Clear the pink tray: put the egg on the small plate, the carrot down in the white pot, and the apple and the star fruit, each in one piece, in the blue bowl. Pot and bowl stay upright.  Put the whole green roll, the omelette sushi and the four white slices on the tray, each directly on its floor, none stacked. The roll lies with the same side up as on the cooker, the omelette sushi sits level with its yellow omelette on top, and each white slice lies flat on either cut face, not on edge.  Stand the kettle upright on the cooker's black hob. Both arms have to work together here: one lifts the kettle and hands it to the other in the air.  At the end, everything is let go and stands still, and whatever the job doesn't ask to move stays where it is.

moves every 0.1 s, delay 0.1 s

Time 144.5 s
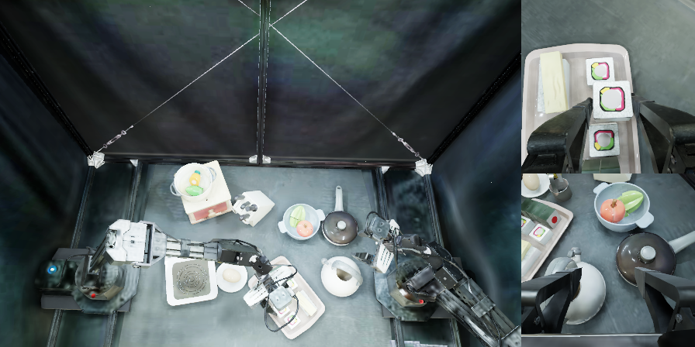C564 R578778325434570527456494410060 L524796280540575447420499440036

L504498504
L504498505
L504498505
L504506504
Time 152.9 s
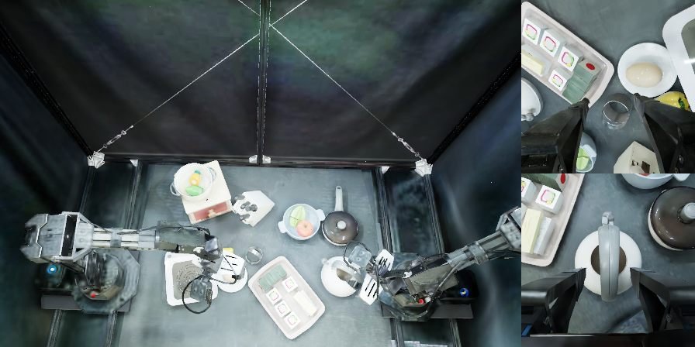C564 R576785304458586529445501416050 L490778303533593482412537530045

R500500500500501500460 L500500499500500501505
R501500500500501500465
R500500500500500500484
R500500500500500500484
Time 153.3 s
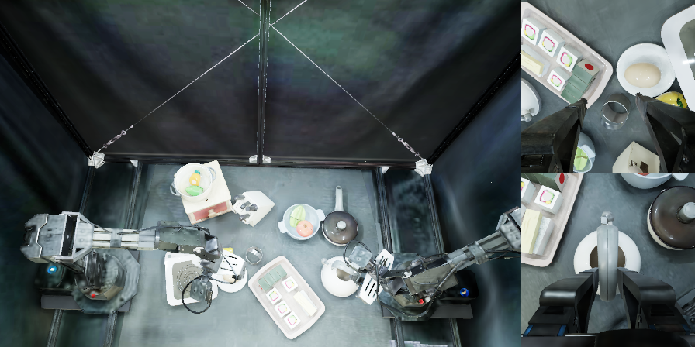C564 R576785304458586529445501417017 L489778303532593483411536529049

R500500500500500500484
R499485499 L508495499505506498500
R500470500500499500490 L514491498510512497500
R498470499 L511493497509511497500
R485472497499491502490 L513492496510512497500
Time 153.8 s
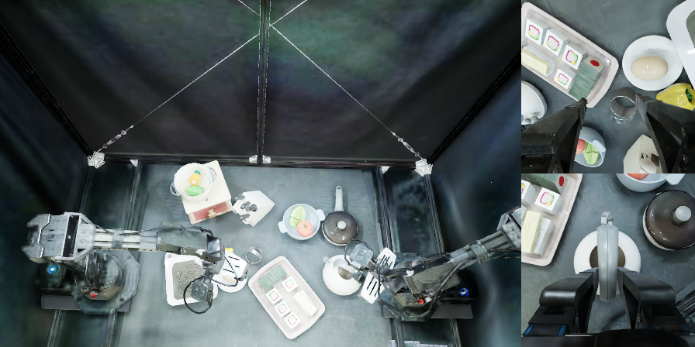C564 R576779305460587530445503416017 L493776302533593487415536540049

R474472496499483502490 L516490497512514496500
R463474496498481502490 L519487497514516495500
R458478495497481502490 L520486496515517495500
R455482494497481503490 L520486497516517495500
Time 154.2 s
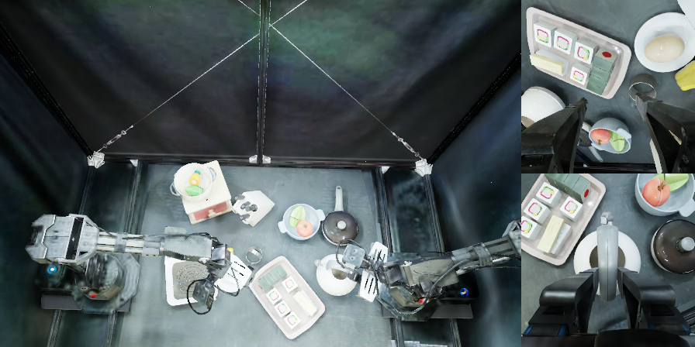C564 R569773304456587521464504407017 L498772301536593494424533556049

R454484494497481503490 L520487496516517495500
R454485494498481503490 L520486497516517495500
R454485495498481504490 L521485497516517495500
R453485494497480504490 L520484497515517495500
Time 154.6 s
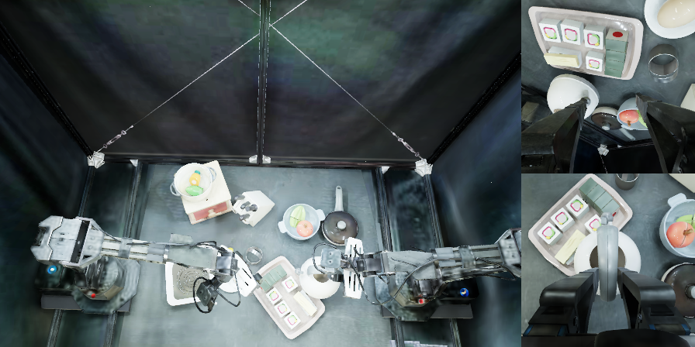C564 R555771302454588508490504401017 L505767300541591503440525576049

R455485495497482504490 L519486497514516495500
R466486497497488504490 L513490498510511496500
R471487496498490504490 L512492499509509497500
R472487497498490504490 L511492499509509497500
